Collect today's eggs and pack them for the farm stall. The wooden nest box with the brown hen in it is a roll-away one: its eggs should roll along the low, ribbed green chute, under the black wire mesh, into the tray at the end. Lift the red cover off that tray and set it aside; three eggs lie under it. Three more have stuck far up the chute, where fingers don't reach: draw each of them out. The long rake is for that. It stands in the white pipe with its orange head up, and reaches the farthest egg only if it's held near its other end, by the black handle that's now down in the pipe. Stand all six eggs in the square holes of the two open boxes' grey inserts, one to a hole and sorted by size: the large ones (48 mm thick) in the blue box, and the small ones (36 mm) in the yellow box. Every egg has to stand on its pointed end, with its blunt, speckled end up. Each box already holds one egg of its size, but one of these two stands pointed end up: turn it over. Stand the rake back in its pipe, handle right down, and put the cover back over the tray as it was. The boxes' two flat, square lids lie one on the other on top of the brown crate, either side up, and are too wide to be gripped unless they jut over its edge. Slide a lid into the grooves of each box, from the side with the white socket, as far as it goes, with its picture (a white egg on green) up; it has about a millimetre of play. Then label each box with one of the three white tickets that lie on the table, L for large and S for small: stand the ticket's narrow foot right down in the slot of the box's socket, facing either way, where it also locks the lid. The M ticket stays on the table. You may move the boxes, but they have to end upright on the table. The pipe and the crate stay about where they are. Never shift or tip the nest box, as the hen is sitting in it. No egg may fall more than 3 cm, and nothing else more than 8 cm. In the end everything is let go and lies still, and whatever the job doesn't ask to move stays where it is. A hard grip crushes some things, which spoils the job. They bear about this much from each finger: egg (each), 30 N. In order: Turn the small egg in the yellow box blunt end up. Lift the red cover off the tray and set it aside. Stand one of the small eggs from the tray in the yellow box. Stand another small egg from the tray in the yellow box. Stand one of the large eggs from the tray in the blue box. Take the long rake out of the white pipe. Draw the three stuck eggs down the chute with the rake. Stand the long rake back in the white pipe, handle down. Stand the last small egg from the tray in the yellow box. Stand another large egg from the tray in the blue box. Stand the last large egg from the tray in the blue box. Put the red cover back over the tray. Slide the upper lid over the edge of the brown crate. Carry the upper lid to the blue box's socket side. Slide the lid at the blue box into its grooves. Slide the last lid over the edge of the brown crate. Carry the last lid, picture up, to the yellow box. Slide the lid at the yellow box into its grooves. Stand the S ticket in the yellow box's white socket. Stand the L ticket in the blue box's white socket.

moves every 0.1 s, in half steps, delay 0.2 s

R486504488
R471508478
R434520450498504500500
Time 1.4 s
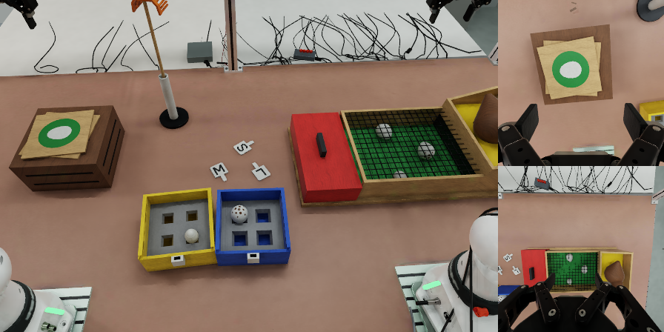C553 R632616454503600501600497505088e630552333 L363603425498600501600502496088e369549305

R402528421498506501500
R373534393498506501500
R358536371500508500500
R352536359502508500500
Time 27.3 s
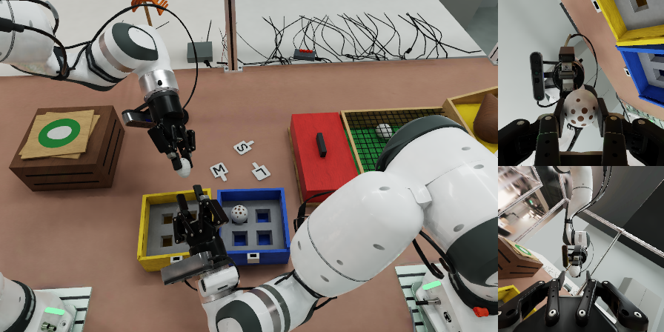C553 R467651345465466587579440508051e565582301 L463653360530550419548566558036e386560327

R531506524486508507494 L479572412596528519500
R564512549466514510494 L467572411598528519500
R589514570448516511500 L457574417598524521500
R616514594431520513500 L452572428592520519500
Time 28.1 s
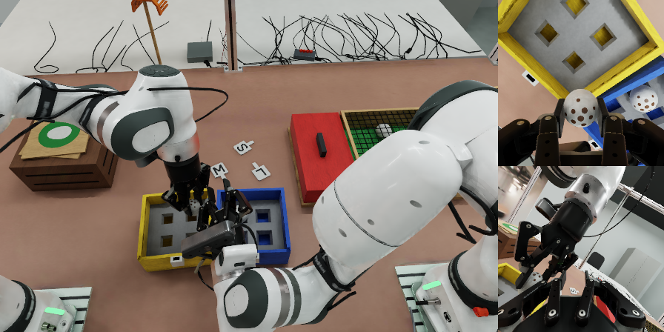C553 R487660361484507598585451517045e579568309 L466676343503599486559509580036e383549291

R661510612415526519500 L467502500520502503500
R659512605417526518500 L469494507514500503500
R655510604417526516500 L473492508512500503500
R649510602417526516500 L474492506512500503500
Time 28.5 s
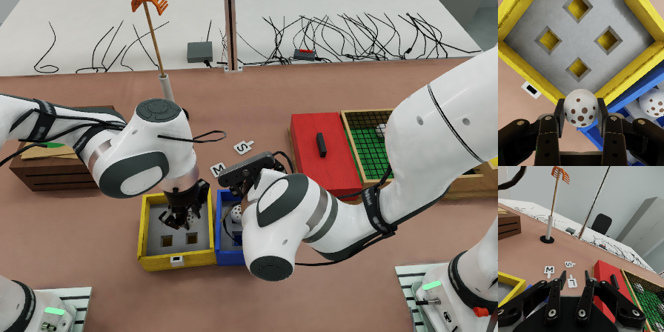C553 R511665380497551586592468522045e603554315 L465679340501600495561503579036e381549286

R643510601419526518500 L474492504510500502500
R637512601419526518500 L477492502508500502500
R629514599423524517500 L481492501506500501500
R587508572447516513500 L490494499
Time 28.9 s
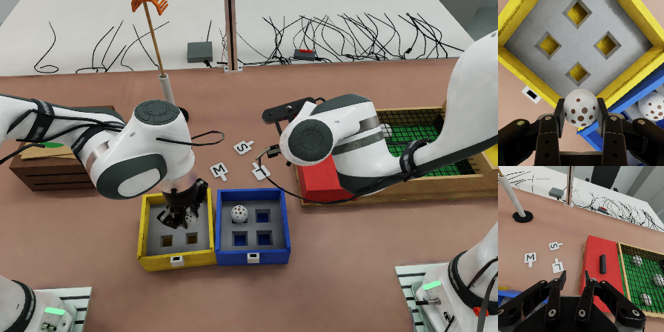C553 R535669396504585553597484517045e620549315 L463679341500600498561502579036e381549284

R575508569451514512500 L496496499
R571508568449516512500
R562504565454512509500 L504502499
R550502571464510505500 L504504499
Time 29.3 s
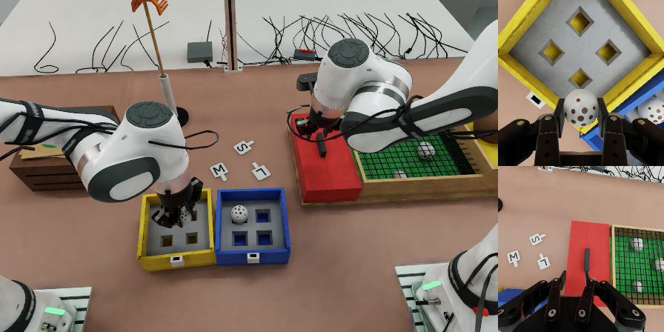C553 R553672406501598519600498509045e624549319 L461678341500600501561500579036e379549281

R522504553479506501500 L504504499
R499504535488502499500 L504504499
R488502522 L504504499
R488500515 L504504499
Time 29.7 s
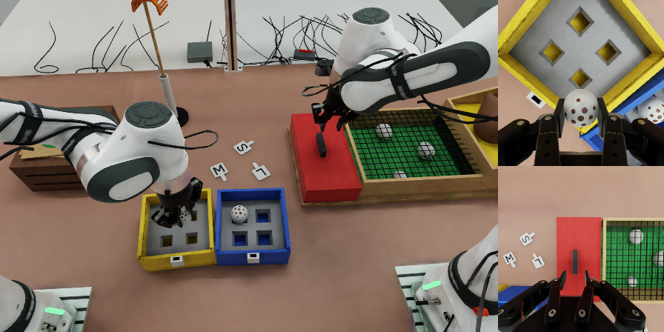C553 R559672412499600508600501505045e624549322 L461678341500600500561500579036e379548281

R488496515 L504504499
R488494515 L504504499
R490494514 L504504499
R493498511 L504504499
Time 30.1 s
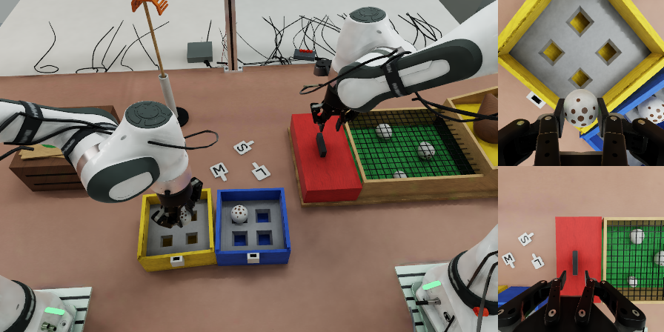C553 R558672413499600507600500505045e622550323 L461678341500600500561500579036e379548281

R496502507 L504504501
L506502501
L506500501
L506498501
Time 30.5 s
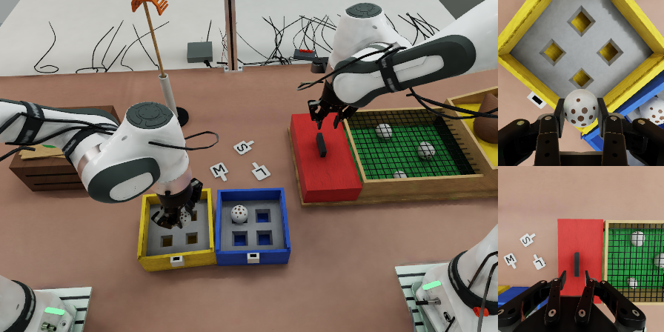C553 R557672414500600506600500506045e621550324 L461678340499600500561501579036e379548282

R502498499 L505498503
R502498499 L503498503
R502498499
R501498496
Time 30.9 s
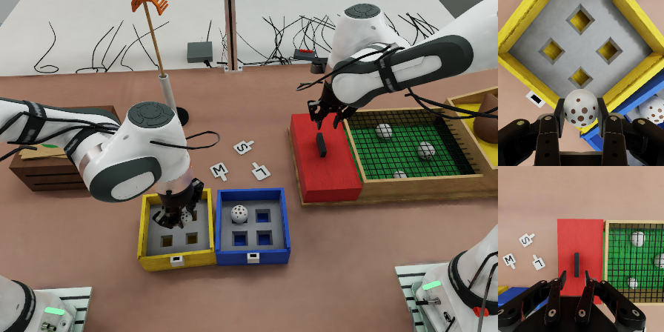C553 R557672414500600506600500505045e620550324 L462678341500600499562501579036e379548282

R501498496
R501498496
R501498496
R500508498 L498512500
R500518498 L498524500
R500542500 L498552500
R498566501 L496576499
R497586505 L495590497
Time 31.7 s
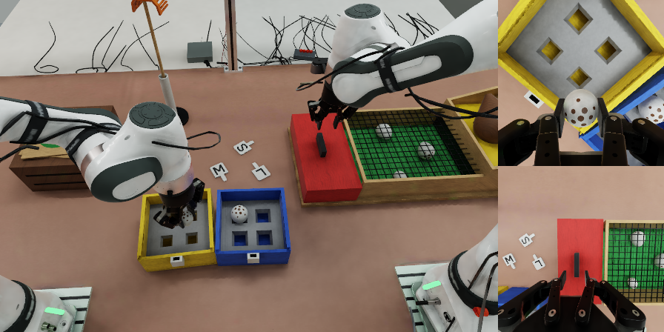C553 R558674414500600506600500505045e619551326 L462681341500600500562500579036e382549286

R498596508 L493596494
R498590508 L495578495
R499580506 L495558497
R499560506 L494532499
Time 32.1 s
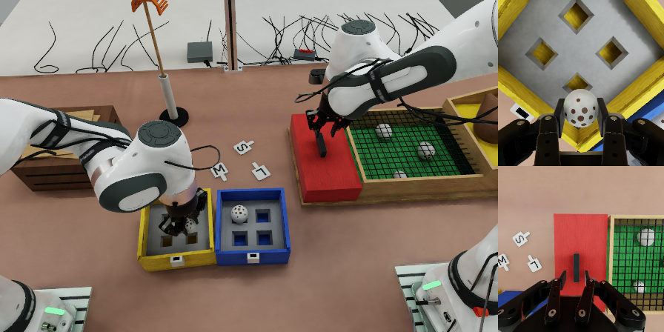C553 R557684414500600506600500505045e615552329 L462693341500600500562501578036e386550293

R499546504 L494512500
R500532502 L493502502
R500524502 L493498502
R500516502 L493504502
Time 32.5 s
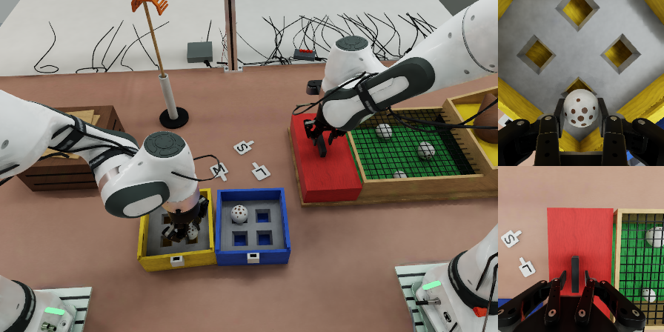C553 R557692414501600506600499505045e611554332 L462697341500600498562501579036e389551299

R500514500 L492510500
R500512500 L492516500
R500512500 L492522498
R500512500 L493526496
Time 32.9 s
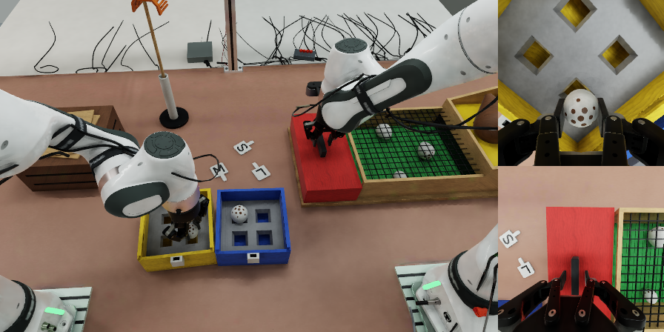C553 R557692414501600506600499505045e610554333 L462698341500600500562500579036e389551300

R500512500 L493528496
R500512500502500500460 L493524496
R500508500502500500460 L493520496
R500504500502500500460 L492514498
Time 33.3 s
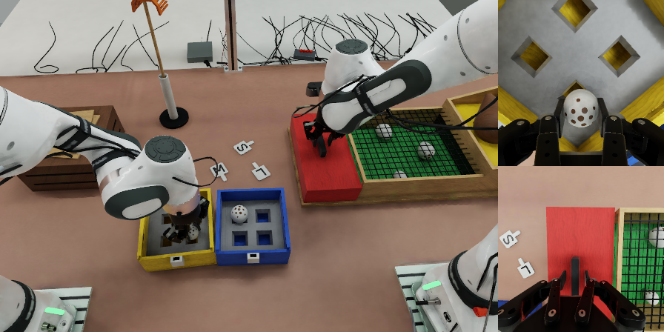C553 R557693414500600506600500505043e610554333 L462700341500600500562500579036e390551301

R500500500500500500474 L492510500
R500494500500500500483 L492506500
R498490500500500500483 L492506500
R498478500500500500483 L492506500
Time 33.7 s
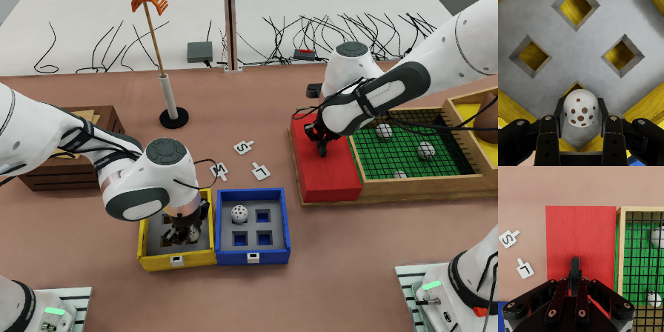C553 R557694414500600507600500505018e610555333 L462701341500600500562501579036e390552303

R496468501 L492506500
R494448500 L492506500500498500508
R492430500 L492506500500500500508
R487396501 L492504500500500500508
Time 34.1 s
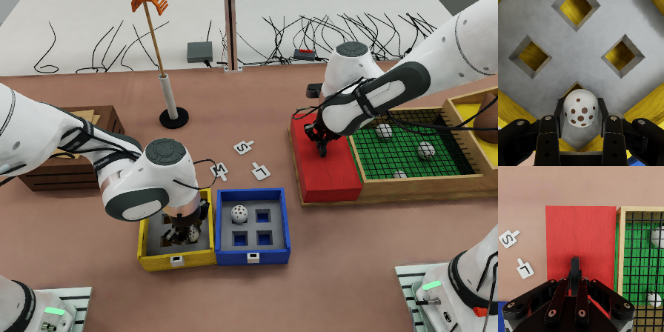C553 R557693414500600507600500506018e611554332 L462702341500600500561500579040e390552303

R487368501 L496502501
R497350518502488499490
R509344535502476499490
R538374578503450497490 L504496501
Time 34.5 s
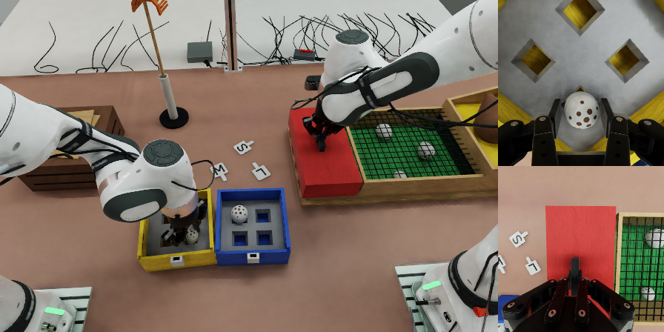C553 R554682415499600506600501507018e614553330 L461702341500600500561500579044e390552303

R562406613503430497490 L502492500
R579442642503416497490 L502480500
R565468616499436496490 L502480500
R557484624499434496490 L502468500
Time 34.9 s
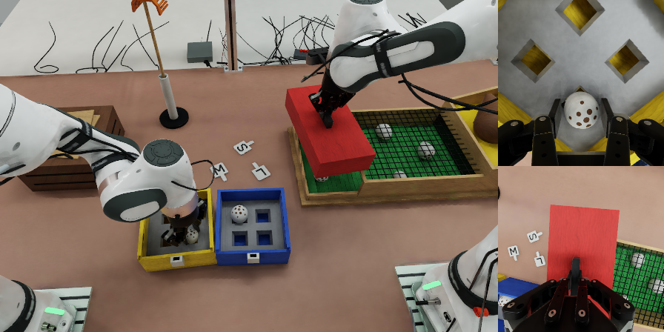C553 R563667429495600507590501543018e618552330 L461702341500600500561500579044e390552303

R529492588499452496490 L502468500
R532490607499436496490 L502442499
R522486584499452496490 L499444498
R540480611497436497490 L499422496
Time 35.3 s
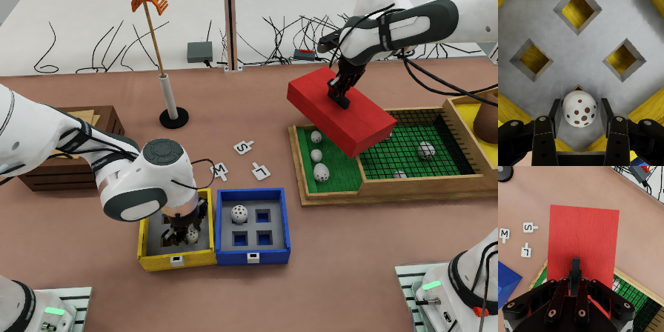C553 R571668444494600506573500568018e616555337 L462700341500600499561500579044e389551300

R555478638499420498490 L498404493
R569478666499404498490 L498386491
R573490676499402498490 L501394490
R567502672499406498490 L502408486
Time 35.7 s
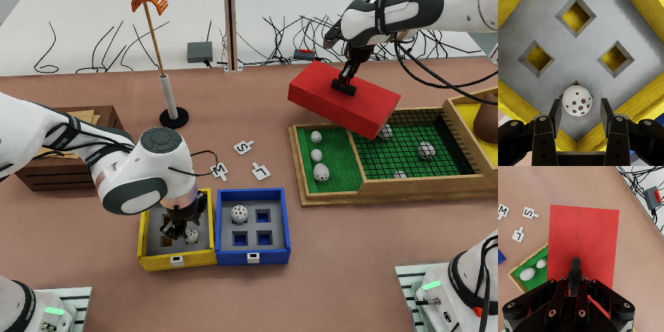C553 R579667458493600504544499590018e614561347 L461692343500600499561501579044e386550294

R543538639497426497490 L501438480
R522564609497442497490 L502462478
R500588566497466497490 L504478478
R487600536498482500490 L504484478
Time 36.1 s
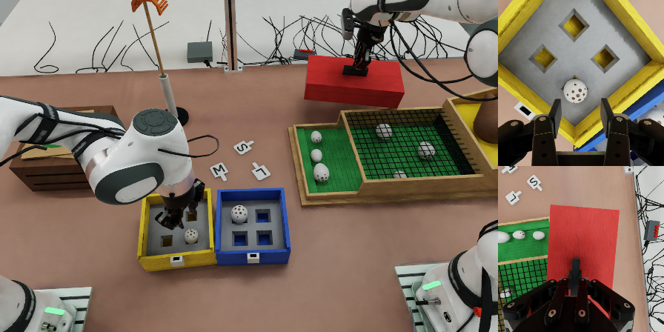C553 R591675481493600500501500600018e613574365 L461683343499600502561499579044e382549286

R482576520500492500490 L504484478
R484550514 L503484482
R489510512 L502484490
R491484510 L501486496
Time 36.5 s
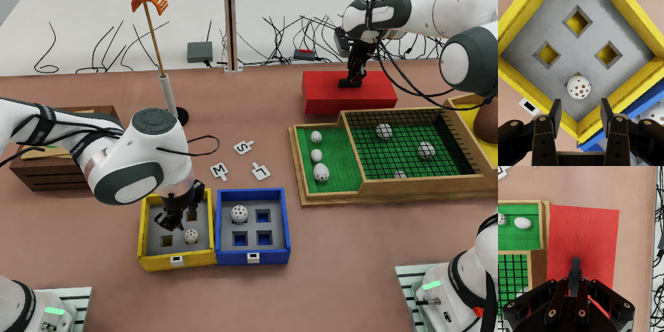C553 R590691483493600499495501600018e613582372 L461682341500600499561501579044e381549285

R493470511 L500492500
R493468511
R492470508
R492472506 L500506502
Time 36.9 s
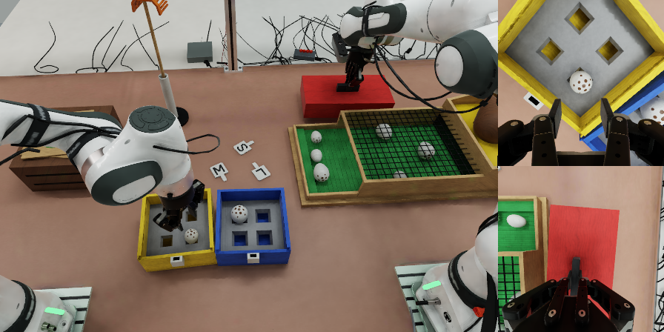C553 R590693483493600499495500600018e612583373 L462680341500600500562500579044e380549283

R493476502 L500506500
R497482497 L500506500
R498488493 L500506498
R500494492 L500506498
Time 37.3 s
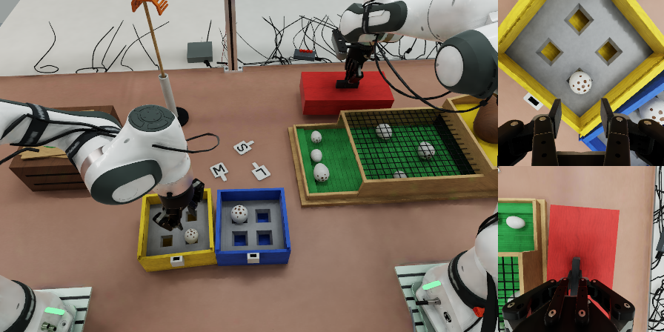C553 R589690485493600501495499600018e612583373 L462680341500600500561500579044e380549283

R500498494 L500506498
R501500496 L500506498
L500506498
L500506500
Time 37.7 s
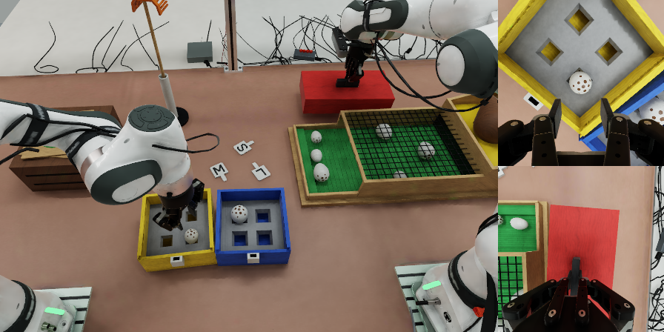C553 R589689484493600500495500600018e612583372 L461680341500600500561500579044e380549283

R500506498500498498490 L502504500
R500512498500496500490 L502504500
R500524498500492500490 L504502501
R500536498500490500490 L504502501
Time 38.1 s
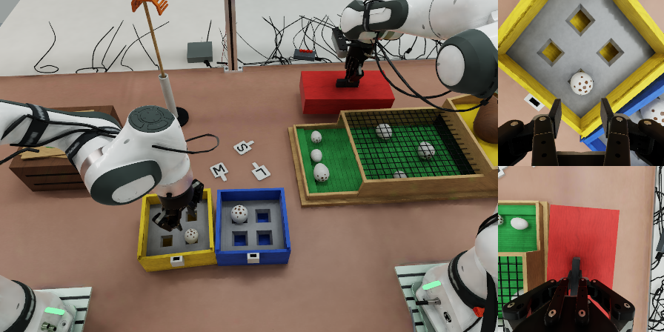C553 R589689484493600500494500600018e612583372 L461680341500600500561500579044e380549283

R500544500500490500490 L504500501
R501548502502492500490 L503500503
R502544509 L503500503
R503540511 L503500503
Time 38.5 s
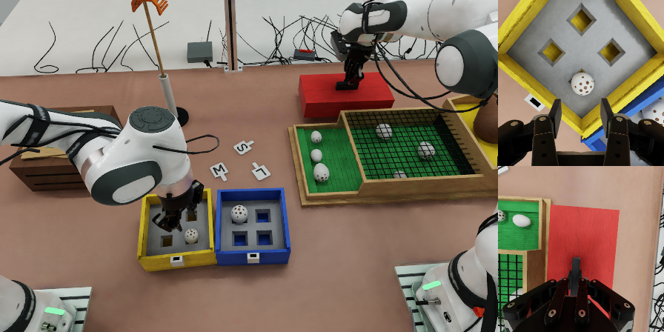C553 R589692483493600498489501599018e612583373 L461681340499600499561501579044e380549283

R503530511
R501524511
R501518511
R501516511
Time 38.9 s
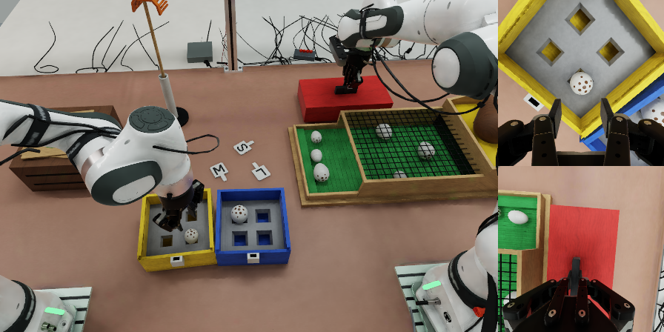C553 R589696483493600498488501599018e612585374 L461681341500600500561500579044e381549283

R501516511
R501516511
R502514509
R503510505
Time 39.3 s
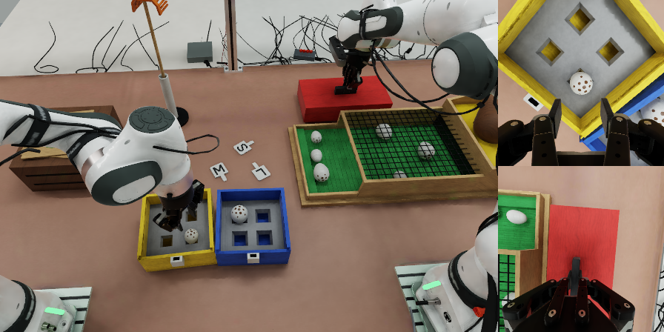C553 R589696483493600499488500599018e612585374 L461681341500600500561500579044e381549283

R501506502500500500527
R500500502500500500527
R498498501500500500528
R498498500500500500517
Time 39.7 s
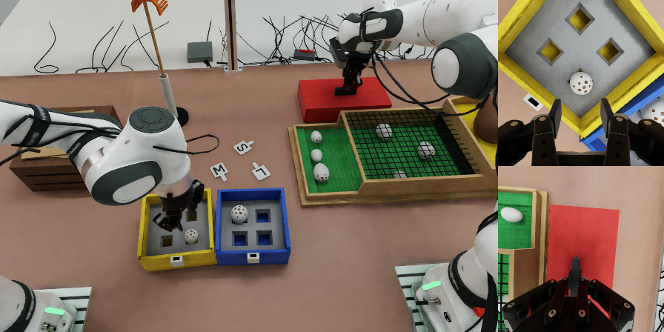C553 R589698484492600500488499599027e612586374 L461681341500600500561500579044e381549283

R498500500498500500505
hold
hold
hold
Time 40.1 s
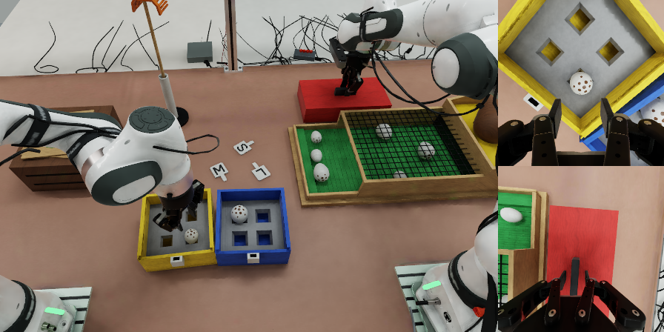C553 R589697484492600500488499599045e612586374 L461681341500600500561500579044e381549283

hold
hold
hold
hold
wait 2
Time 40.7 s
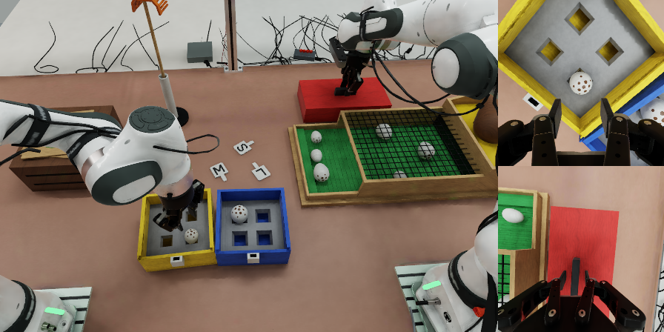C553 R589697484492600499488500599045e612586374 L461681341500600500562500579044e381549283

R501488502
R501474502
R502438500
R504408499
R504390476500502498518
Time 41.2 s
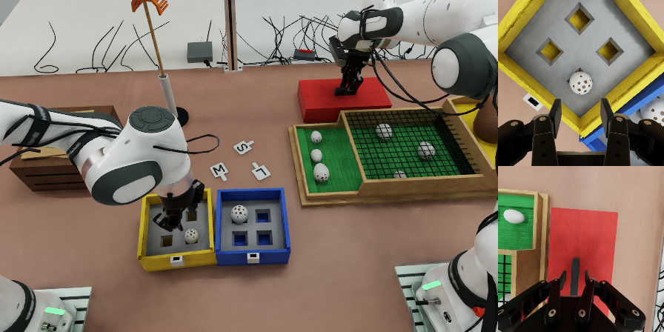C553 R588694485492600499487500599045e613584374 L462681341500600500562500579044e381549283

R504384453501502496518
R499414407501504494516
R495450365500506492500
R490490322499506489500
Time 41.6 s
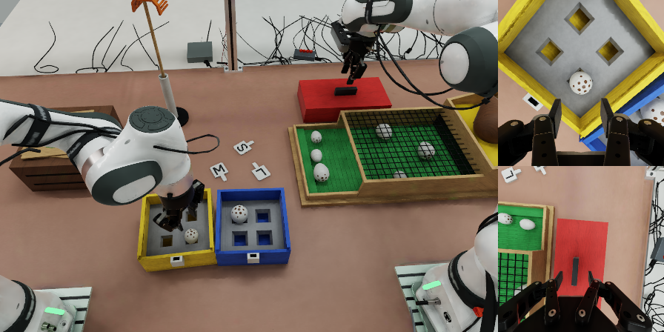C553 R587680483490600499488499599063e613579369 L462681341500600500562500579044e381549284

R488512299501506488500
R489522285503504488500
R490522281505504489500
R493518279506504491500
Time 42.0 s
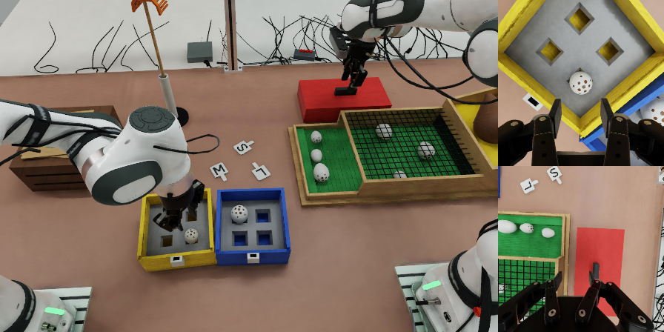C553 R582680461494600497490502600063e614566356 L462681341500600500562500579044e381549284

R494514282506506493500
R496510297506504493500
R499508312508504494500
R503504352507504496500
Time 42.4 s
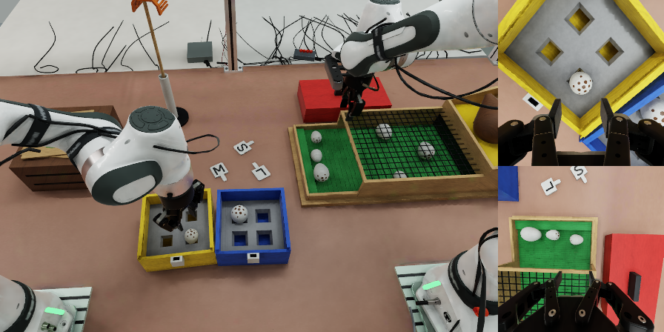C553 R578685432498600496493504600063e616556341 L461681341500600500561500579044e381549284

R504502387509502496500
R510496430509502498500
R512494460509500498500
R514494479506500500500
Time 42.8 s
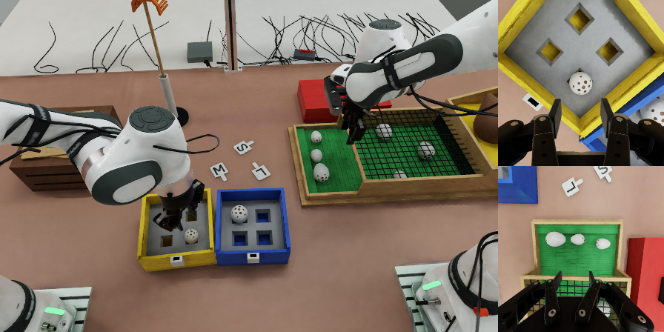C553 R576686415500600497494503600063e620552331 L461681341500600500561500579044e381549284

R512494486506500500500
R512494486506500500500
R512494486506500500500
R512494486506500500500
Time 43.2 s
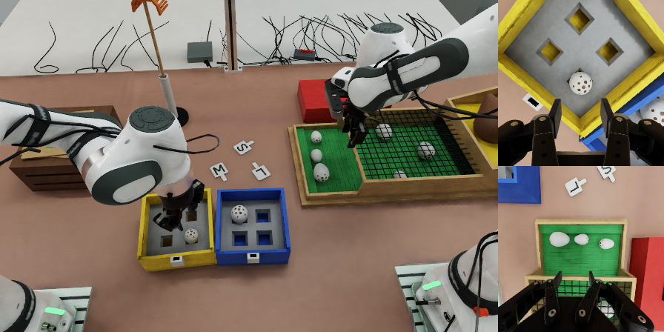C553 R576686414500600497495503600063e621551328 L461681341500600500561500579044e381549284

R509494488
R504494493
R501496496
hold
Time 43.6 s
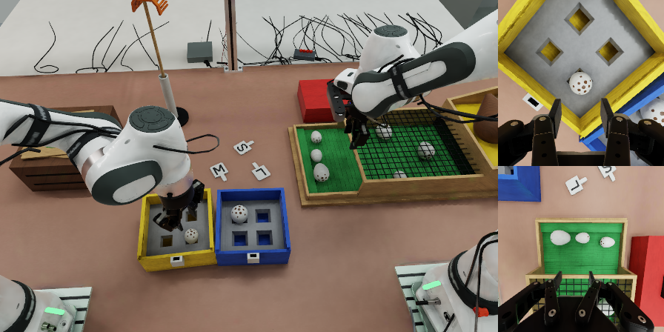C553 R578686412500600500495500600063e622550326 L461681341500600500561500579044e381549284

R497502503
R497504503
R499504506
R499504506
